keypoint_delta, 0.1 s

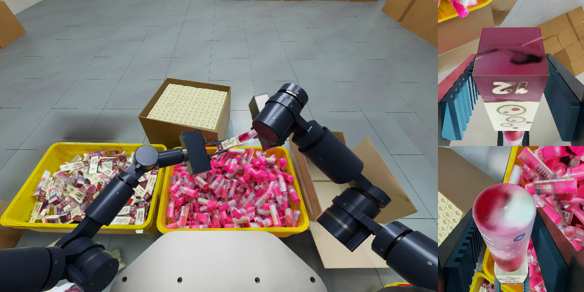R 133 519 467, -7 88 47, 28 47 -84, 28. L 15 608 470, 85 28 44, -29 -44 85, 35. Base. Camera 989, 0 79 61, 100 0 0

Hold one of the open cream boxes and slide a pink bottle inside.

R486510498502501496499497506 L500500500502503495498497505 B500500500
